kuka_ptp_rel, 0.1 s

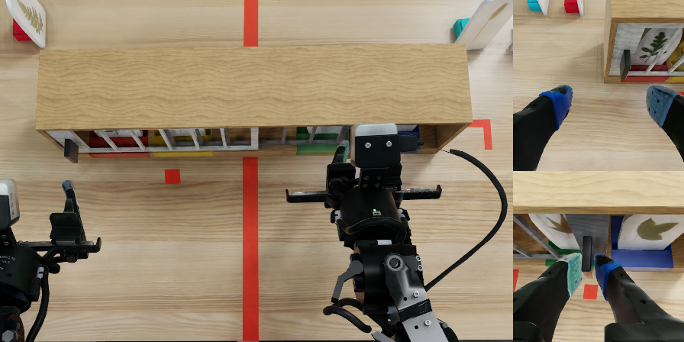R joints -8 15 -20 89 17 -17 -22, 318 -128 90, 79 4 -61, 3 -100 -2, 10. L joints 31 -29 1 105 -28 8 15, 265 228 128, 83 0 -56, 1 -100 0, 63. Camera 135 -14 822, 21 0 -98, -1 -100 0

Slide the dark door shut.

R: PTP_REL {A1 -0.56, A2 2.74, A3 2.58, A4 -0.56, A5 2.74, A6 3.10, A7 0.81}
R: GRIP(8.6)
L: GRIP(64.1)
